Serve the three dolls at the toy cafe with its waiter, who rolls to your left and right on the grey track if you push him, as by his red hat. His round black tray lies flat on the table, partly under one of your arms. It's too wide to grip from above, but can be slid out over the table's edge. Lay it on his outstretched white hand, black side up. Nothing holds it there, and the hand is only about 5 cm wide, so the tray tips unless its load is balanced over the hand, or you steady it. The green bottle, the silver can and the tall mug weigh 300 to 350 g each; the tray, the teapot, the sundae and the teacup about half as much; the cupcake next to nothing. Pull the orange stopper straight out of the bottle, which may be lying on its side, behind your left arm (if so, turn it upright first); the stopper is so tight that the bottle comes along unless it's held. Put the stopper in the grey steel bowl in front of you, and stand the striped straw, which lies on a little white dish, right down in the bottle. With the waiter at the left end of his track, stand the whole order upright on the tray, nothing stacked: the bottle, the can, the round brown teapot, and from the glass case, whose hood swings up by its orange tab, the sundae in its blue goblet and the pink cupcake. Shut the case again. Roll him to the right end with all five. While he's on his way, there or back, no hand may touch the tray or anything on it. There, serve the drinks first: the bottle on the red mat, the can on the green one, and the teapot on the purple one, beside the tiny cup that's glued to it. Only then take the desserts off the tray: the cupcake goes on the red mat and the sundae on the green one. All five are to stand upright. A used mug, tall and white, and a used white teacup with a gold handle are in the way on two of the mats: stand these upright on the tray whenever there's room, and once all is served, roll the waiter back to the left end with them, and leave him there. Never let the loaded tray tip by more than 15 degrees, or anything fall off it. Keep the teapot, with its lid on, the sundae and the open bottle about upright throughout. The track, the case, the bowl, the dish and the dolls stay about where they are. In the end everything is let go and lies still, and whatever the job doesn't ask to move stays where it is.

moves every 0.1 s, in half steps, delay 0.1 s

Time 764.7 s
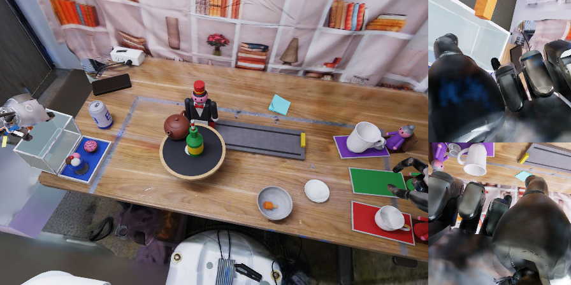C557 R612656327444563553451526417034e607622180 L357674379447581526538495592063e378616254

L587548450513538490500
L565574464509528493500
L545586475505518495500
L521576489502508498500
L507560495
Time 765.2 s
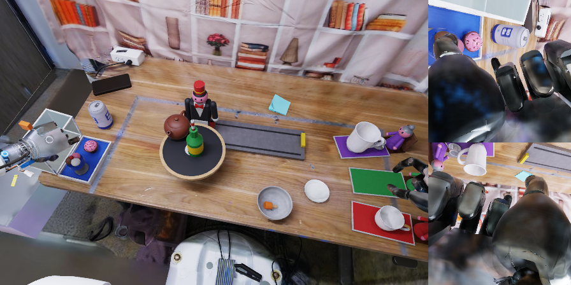C557 R612656327444563553451526417034e607622180 L376688367465581547563483576063e381623242

L501526504
L499504506
L497492509
L497492509
L497492509
L497492507
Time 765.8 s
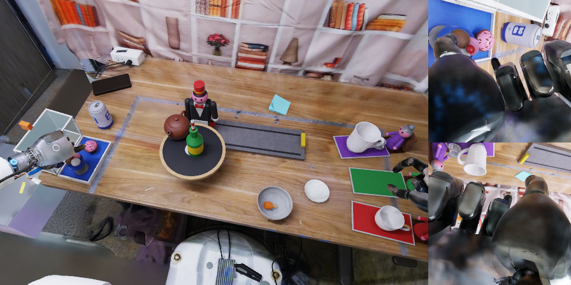C557 R612656327444563553451526417034e607622180 L377695366465581547563483576063e382625242

L497494505
L499496504
L498496502
hold
hold
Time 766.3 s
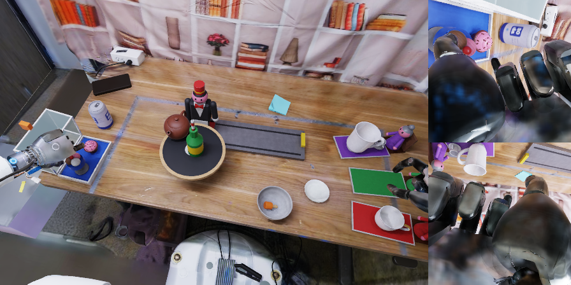C557 R612656327444563553451526417034e607622180 L377694367465581547563483576063e381625242

hold
hold
L505516495500500498517
L509530493500500498517
L507540493498500498508
